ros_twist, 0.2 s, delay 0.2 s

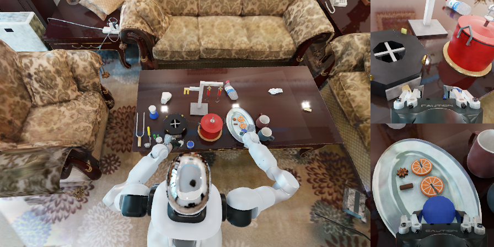R 611 -429 33, 56 -14 -82, -25 -97 0, 64. L 503 62 88, 63 -39 -67, -37 -91 19, 40. Camera -91 8 1405, 48 2 -87, 6 -100 1

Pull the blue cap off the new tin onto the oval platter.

right_twist: {linear: {x: -0.002, y: -0.001, z: -0.003}, angular: {x: -0.02, y: 0.00, z: -0.01}}
right_gripper: {position: 0.076}
left_twist: {linear: {x: 0.025, y: 0.063, z: 0.006}, angular: {x: 0.37, y: 0.38, z: 0.90}}
left_gripper: {position: 0.040}
